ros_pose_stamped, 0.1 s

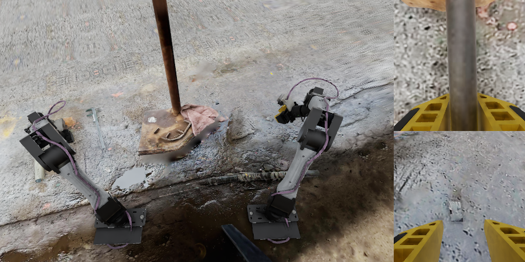R 469 -434 63, 45 52 -73, 78 -63 4, 46. L 372 637 15, 34 13 -93, 37 -93 1, 23. Camera -190 -3 916, 56 -1 -83, -3 -100 -1
right_pose: {position: {x: 0.4687, y: -0.4341, z: 0.0629}, orientation: {x: -0.836, y: -0.407, z: -0.340, w: 0.144}}
right_gripper: {position: 0.0460}
left_pose: {position: {x: 0.3717, y: 0.6366, z: 0.0155}, orientation: {x: -0.965, y: -0.188, z: -0.182, w: 0.031}}
left_gripper: {position: 0.0229}

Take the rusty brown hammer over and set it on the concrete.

right_pose: {position: {x: 0.4588, y: -0.4296, z: 0.0600}, orientation: {x: -0.842, y: -0.398, z: -0.325, w: 0.165}}
right_gripper: {position: 0.0455}
left_pose: {position: {x: 0.3683, y: 0.6331, z: 0.0117}, orientation: {x: -0.966, y: -0.192, z: -0.171, w: 0.026}}
left_gripper: {position: 0.0000}
